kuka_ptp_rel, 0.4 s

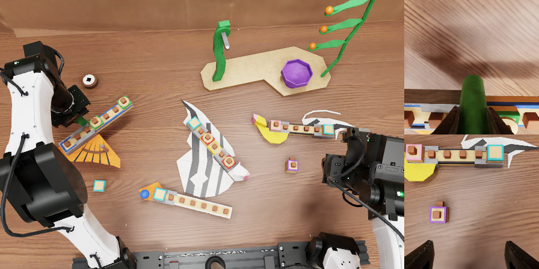R joints -12 50 45 -60 -5 -4, 209 -290 174, 48 -5 -88, -13 -99 -1, 58. L joints 16 116 102 -73 0 -22, 385 364 137, 3 0 -100, 61 -79 1, 22. Camera 44 46 888, 34 -2 -94, -6 -100 0

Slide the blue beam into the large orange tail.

R: PTP_REL {A1 0.12, A2 -0.16, A3 0.05, A4 -0.11, A5 0.22, A6 0.21}
R: GRIP(57.1)
L: PTP_REL {A1 -0.10, A2 0.82, A3 -5.97, A4 6.91, A5 -0.21, A6 -4.14}
L: GRIP(0.0)
